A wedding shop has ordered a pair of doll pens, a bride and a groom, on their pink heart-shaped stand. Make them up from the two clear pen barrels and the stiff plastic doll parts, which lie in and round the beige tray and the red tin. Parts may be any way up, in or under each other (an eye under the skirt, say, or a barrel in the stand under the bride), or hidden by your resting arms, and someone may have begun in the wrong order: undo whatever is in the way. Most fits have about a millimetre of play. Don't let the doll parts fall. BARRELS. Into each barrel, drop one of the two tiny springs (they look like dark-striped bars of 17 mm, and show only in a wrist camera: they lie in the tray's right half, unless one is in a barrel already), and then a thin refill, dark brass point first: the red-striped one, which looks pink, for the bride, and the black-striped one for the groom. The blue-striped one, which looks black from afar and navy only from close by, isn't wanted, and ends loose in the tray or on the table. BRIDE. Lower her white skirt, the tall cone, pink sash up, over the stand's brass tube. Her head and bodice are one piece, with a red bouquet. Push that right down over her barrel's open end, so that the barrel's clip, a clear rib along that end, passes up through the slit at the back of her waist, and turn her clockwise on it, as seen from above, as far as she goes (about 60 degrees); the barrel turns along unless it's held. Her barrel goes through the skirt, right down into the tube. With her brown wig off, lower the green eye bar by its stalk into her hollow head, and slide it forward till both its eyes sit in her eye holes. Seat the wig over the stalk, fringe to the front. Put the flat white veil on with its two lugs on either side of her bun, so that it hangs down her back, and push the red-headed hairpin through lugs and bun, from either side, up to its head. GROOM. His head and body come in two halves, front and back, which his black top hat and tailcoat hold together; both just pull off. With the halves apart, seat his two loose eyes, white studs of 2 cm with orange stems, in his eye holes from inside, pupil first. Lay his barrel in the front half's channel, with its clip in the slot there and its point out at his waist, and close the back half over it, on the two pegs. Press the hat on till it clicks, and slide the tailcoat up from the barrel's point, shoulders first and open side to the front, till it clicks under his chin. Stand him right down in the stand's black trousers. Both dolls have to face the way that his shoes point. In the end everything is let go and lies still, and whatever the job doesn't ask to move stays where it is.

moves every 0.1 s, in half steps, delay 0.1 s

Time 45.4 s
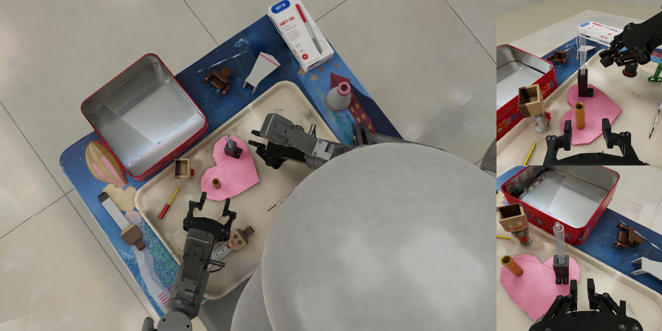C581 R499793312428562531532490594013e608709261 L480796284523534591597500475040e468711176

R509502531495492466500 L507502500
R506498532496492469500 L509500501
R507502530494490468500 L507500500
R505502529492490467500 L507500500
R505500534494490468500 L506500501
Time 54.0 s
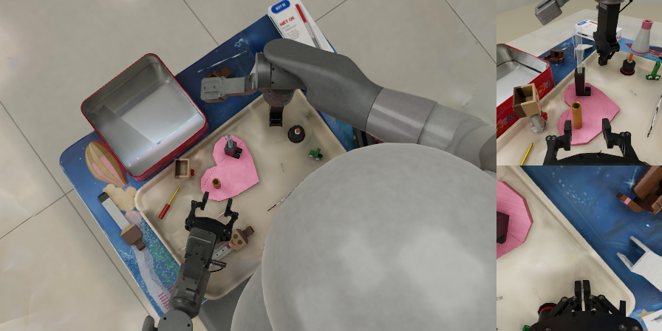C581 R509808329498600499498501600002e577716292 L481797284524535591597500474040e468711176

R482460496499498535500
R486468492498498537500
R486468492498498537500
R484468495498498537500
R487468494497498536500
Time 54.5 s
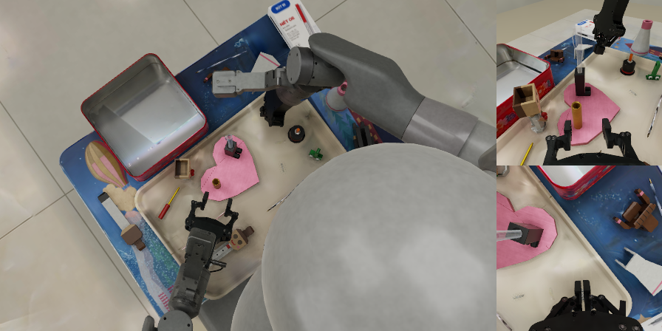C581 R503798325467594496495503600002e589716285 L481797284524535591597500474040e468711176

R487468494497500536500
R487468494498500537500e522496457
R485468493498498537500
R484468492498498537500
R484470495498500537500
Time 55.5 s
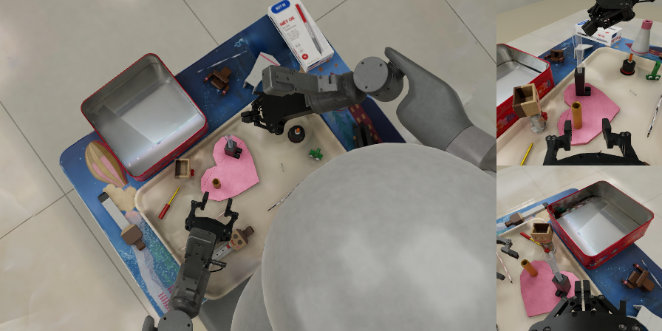C581 R493781318414550488488503599002e597715270 L481797284524535591597500474040e468711176

R484470492499500535500
R482470491499500535500
R481468493498500537500
R481470493498500537500
R480470494500500538500
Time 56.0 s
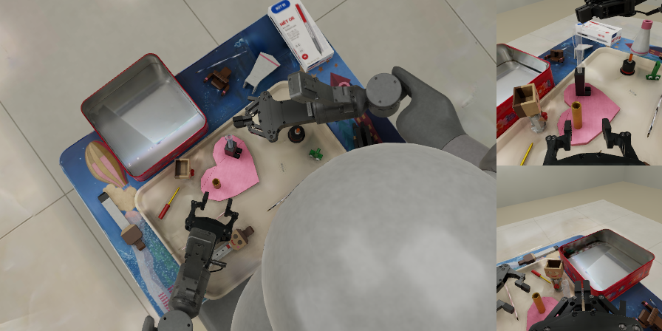C581 R489772314402518487487501599002e593716269 L481797284524535591597500474040e468711176

R478468493500498538500
R485482498499498521500e483504527
R491496504e501500517
hold
R498496503
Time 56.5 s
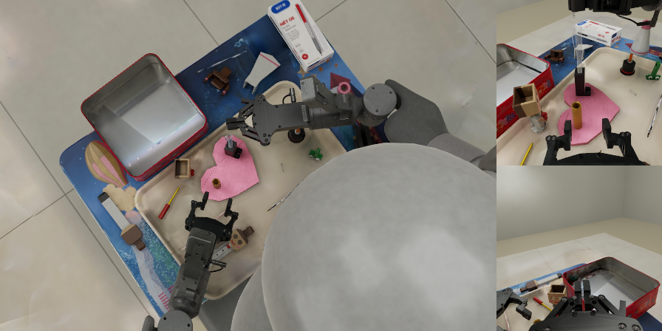C581 R486768313401498486486501599002e588718273 L481797284524535591597500474040e468711176

R498496503
R498496503
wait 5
R500502493
R500502486
R502504482499502497500
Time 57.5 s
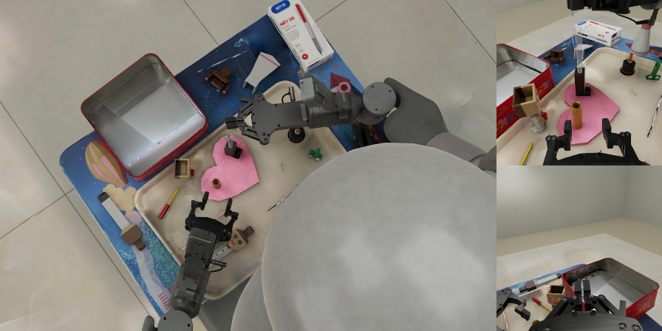C581 R485767313401498486486499599002e588718273 L481797284524535591597500474040e468711176

R500504481e519496496
R498502480e519496500
R501504479
R501502484498498499500
R501502491
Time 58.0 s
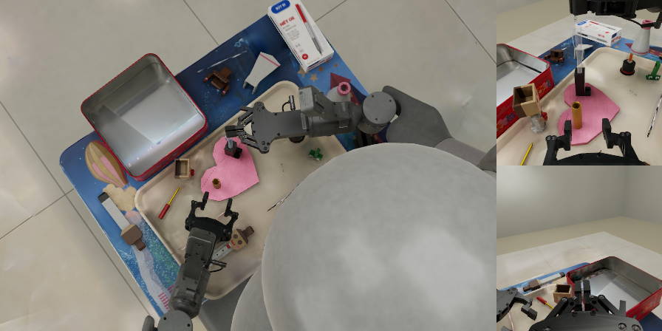C581 R485768309401499487487499599002e591717272 L481797284524535591597500474040e468711176

R502502497
R502504497
R502502497
hold
hold
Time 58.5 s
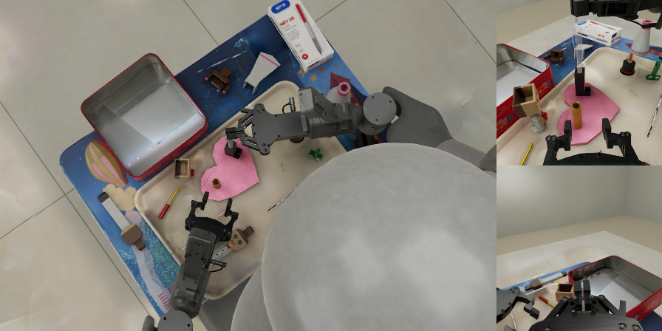C581 R485768308401500486486500599002e591717272 L481797284524535591597500474040e468711176

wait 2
R500502500
R500504500
R499506502
R496506502
R497504501
R497504501
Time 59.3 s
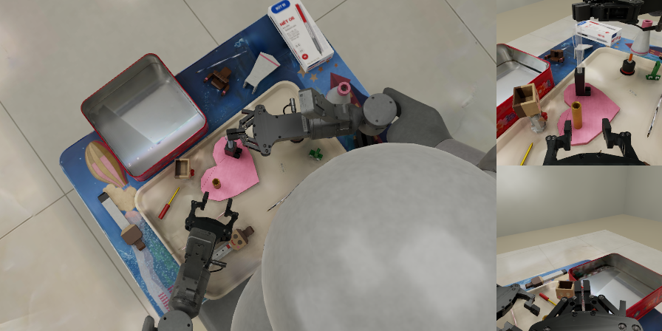C581 R486770308401500486486500599002e590717272 L481797284524535591597500474040e468711176

R497504501
R496504500
R496500500
hold
hold
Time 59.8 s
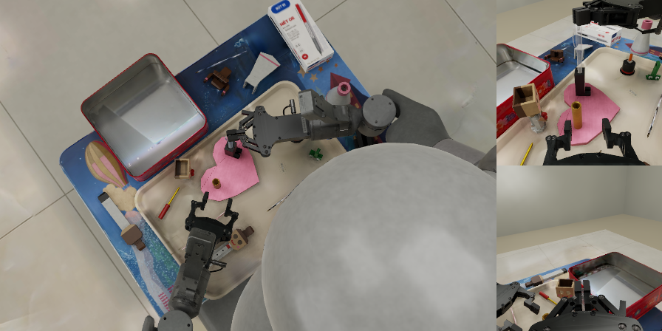C581 R486771308401500486486500599002e590717272 L481797284524535591597500474040e468711176

hold
hold
R497498501500500500514
R499500502500500500508
hold
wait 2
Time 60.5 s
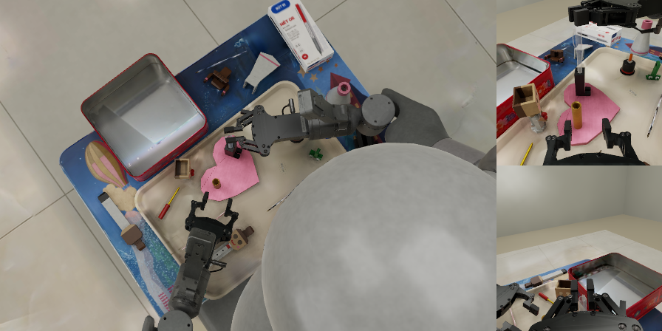C581 R485771308401500486486500599011e590717272 L481797284524535591597500474040e468711176

hold
R512488500
R522476502
R532472506
R532472506
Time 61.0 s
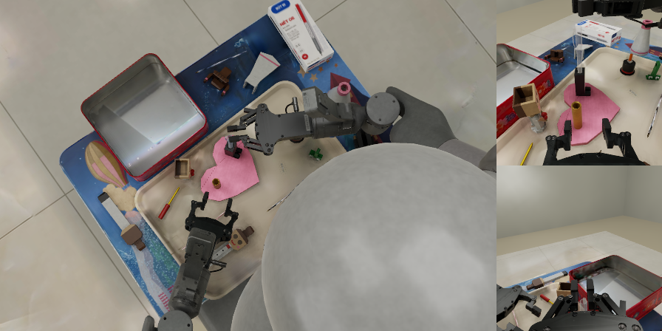C581 R488767308401500486486500599011e592716271 L481797284524535591597500474040e468711176

R520484503
R509498501
hold
hold
hold
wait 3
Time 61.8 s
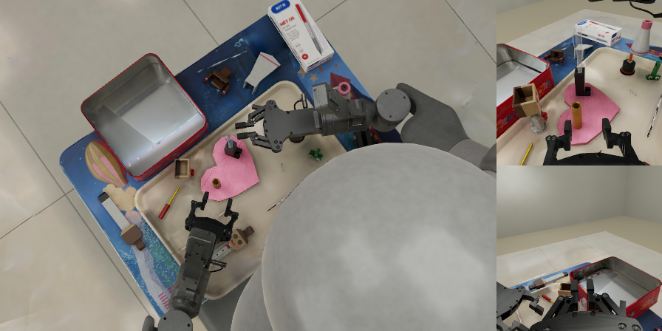C581 R491764309401500486486500599011e596715270 L481797284524535591597500474040e468711176

hold
hold
R512520481499508497500 L498498499501504510471
R523540463500514496500 L499496497499510521471
R524544451500512496500 L497494498498510522481
R523544455499514494500 L498492496499512521500
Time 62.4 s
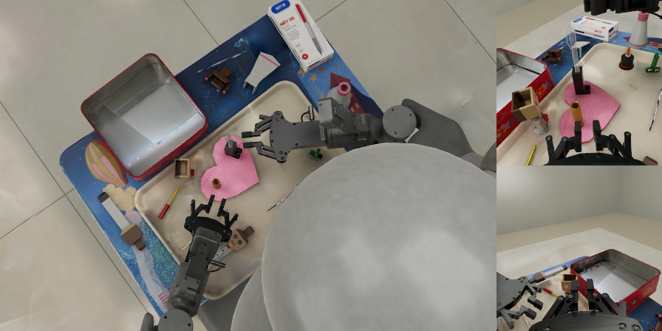C581 R494770304400502492492499600011e597714265 L481796284525538589595509469013e467711175

R526546455499514494500 L498494496500512523500
R526546455499514494500 L497494498500510523500
R525544457499514494500 L499492497499510521500
R524546454500514496500 L498492496498512522500
R523544455500514496500 L498494496498512522500
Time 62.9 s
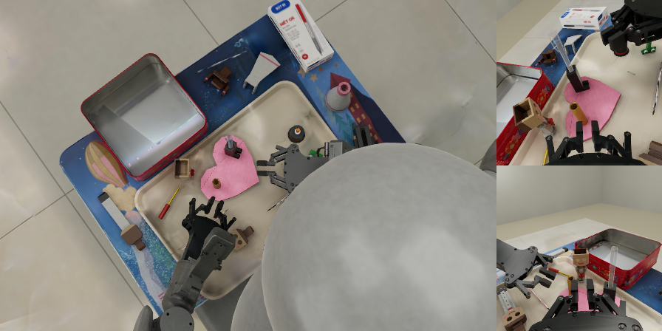C581 R501781294400507504504499600011e597713256 L480795283526544586587528459011e464708173

R510524476498508499500 L498492496500514526500
R503506492e509498508 L498492496499516532500
R496498502e515498514 L498490496498516534500
R497498498 L498488496499518532500
R496496500 L499490494499518532500
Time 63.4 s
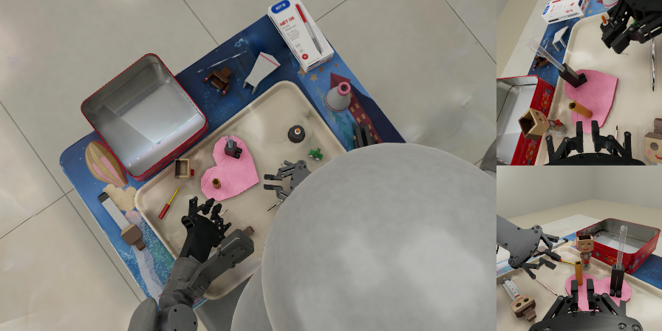C581 R503786289401509509509500600011e597712254 L479794282525554581569549447011e459705170

R497496501 L498490496500518533500
R497498501 L498488499499520532500
L497490498499522532500
L496494495498524529500
Re512498510 L497498493496526528500
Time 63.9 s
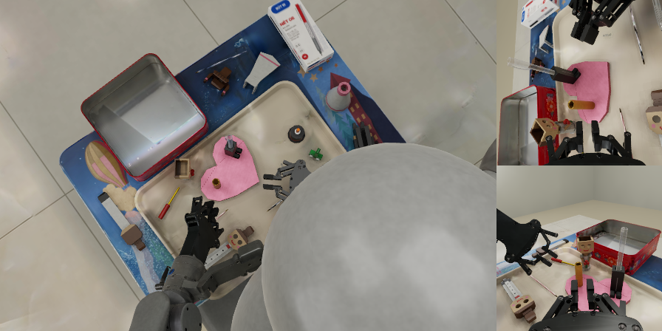C581 R503786290401508509509499600011e597712254 L478793280521562575540565435011e454702169

Re512498510 L496496495496526528500
L496496495496526528500
L495498492495526527500
L495498492496526526500
L494498494497526527500
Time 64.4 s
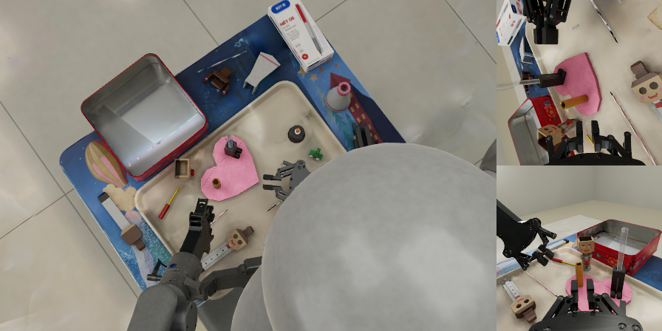C581 R503786289401508509509499600011e598712255 L477793278521571567506568427011e448700171

L494498494496526528500
L496498495495528527500
L496498495495528527500
L494496494497528527500
L497496493497528524500
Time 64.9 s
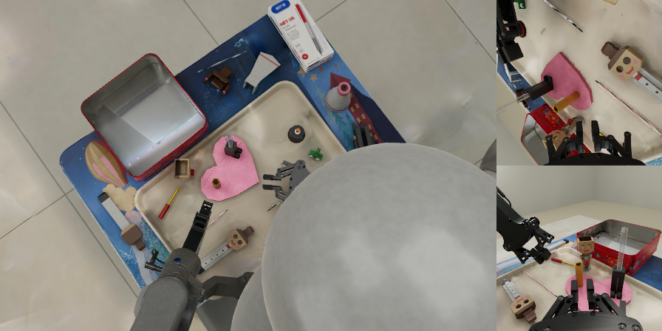C581 R503786289401508509509499600011e598712256 L475793276518578559470562427011e443698174

Re510498506 L495498492495530523500
Re512498507 L494498494493532522500
L494498494494532520500
L493498496494532520500e490498512
L493500493494532520500
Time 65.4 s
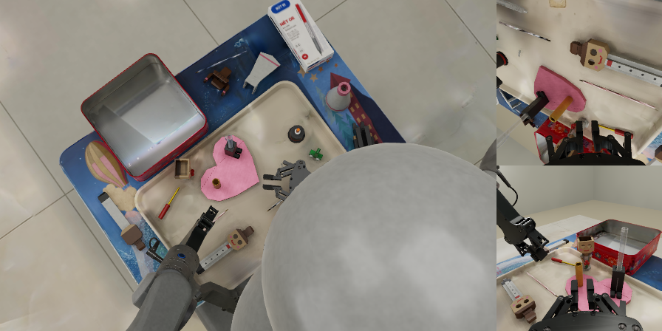C581 R503786289401508509509499600011e599712257 L474793274517585550439549438011e439697177

L495496497494532520500
L494496494494532520500
L493496496494532520500
L493500493494532520500
L495498497494532520500
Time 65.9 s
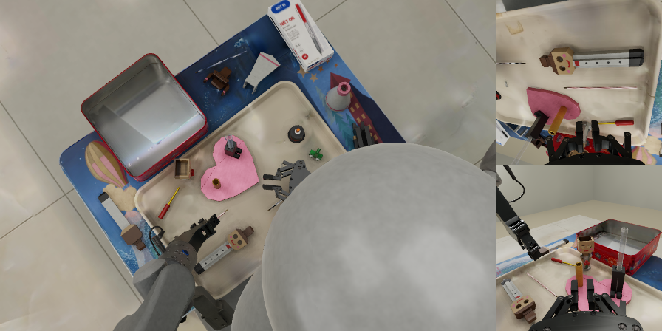C581 R503786289401508509509499600011e599712257 L473793272514591540415532458011e436697181

L498498496493534519500
L498498499494534517500
L497502498495534516500
L497504498493534515500
L498506499493534512500
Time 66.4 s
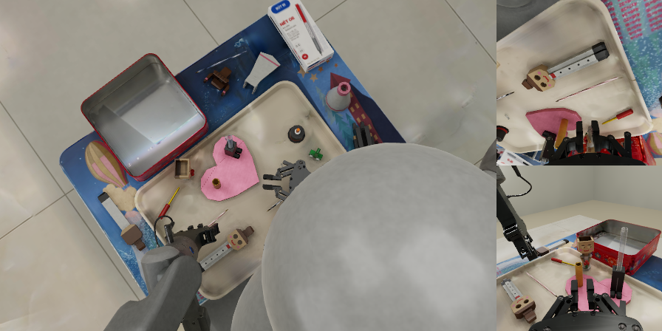C581 R503786289401508509509499600011e599712257 L472794270509595530402514485011e433697187

L500506500493536512500
L498506499493536512500
L500506500491536511500
L498508499491536511500
L498508499492536509500
